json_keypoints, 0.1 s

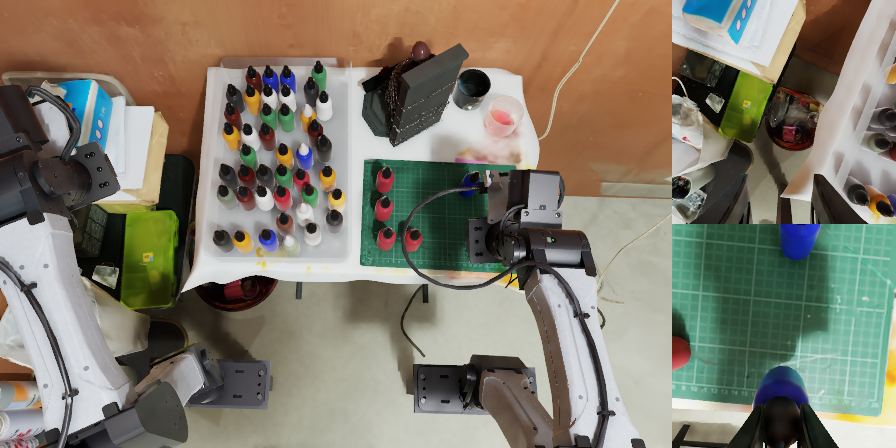R 243 -230 120, 37 3 -93, 8 -100 0, 18. L 264 353 278, 44 20 -88, 42 -91 0, 31. Camera 4 7 897, 31 1 -95, 3 -100 0
{"right": {"points": [198.7, -233.9, 231.0, 241.8, -211.1, 119.8, 244.9, -248.5, 119.7]}, "left": {"points": [211.3, 329.4, 382.8, 274.6, 330.4, 277.8, 253.4, 376.5, 277.7]}}

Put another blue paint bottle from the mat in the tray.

{"right": {"points": [196.7, -234.1, 239.2, 244.3, -220.2, 129.4, 245.9, -240.2, 129.4]}, "left": {"points": [211.4, 329.5, 382.8, 274.5, 330.6, 277.7, 253.6, 376.2, 277.6]}}
